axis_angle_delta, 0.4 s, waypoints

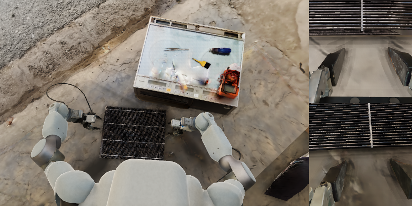R 377 -85 10, 1 58 -82, 100 0 0, 61. L 379 346 10, 0 -57 -82, -100 0 0, 60. Camera 72 -7 1523, 29 1 -96, 6 -100 0

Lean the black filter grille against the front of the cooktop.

right position: 0.0 0.0 0.4; rotation: -0.85 0.39 -0.35 0.1; gripper: 6.0
left position: 0.0 0.0 0.4; rotation: 0.64 0.18 -0.75 0.1; gripper: 6.0
